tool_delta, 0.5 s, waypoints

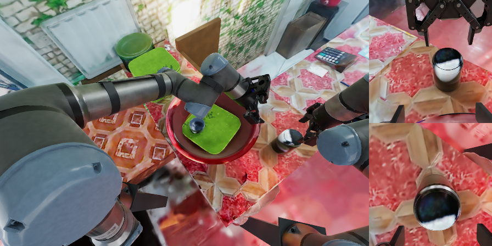R 394 590 243, -8 100 3, -37 0 -93, 87. L 260 552 316, 69 71 -16, -31 8 -95, 87. Camera 962, -9 88 46, 99 10 0

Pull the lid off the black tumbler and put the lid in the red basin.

R500500500500500500501 L604516503488541497501
